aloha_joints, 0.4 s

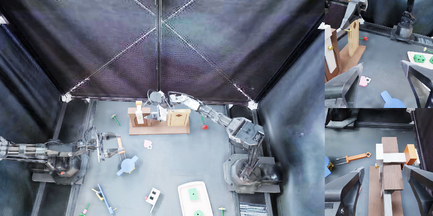R joints -38 16 -1 61 41 -79, 247 61 239, -6 86 -51, 100 8 2, 61. L joints 11 -44 73 -15 -21 3, 77 168 237, 27 -95 -15, -94 -29 18, 62. Camera -240 -37 1267, 44 1 -90, 4 -100 1
[0.191, -0.775, 1.279, -0.254, -0.370, 0.047, 1.00, -0.664, 0.274, -0.020, 1.060, 0.714, -1.375, 0.99]

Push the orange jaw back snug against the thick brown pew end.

[0.191, -0.775, 1.279, -0.254, -0.370, 0.047, 1.00, -0.724, 0.296, 0.061, 1.339, 0.732, -1.662, 1.00]
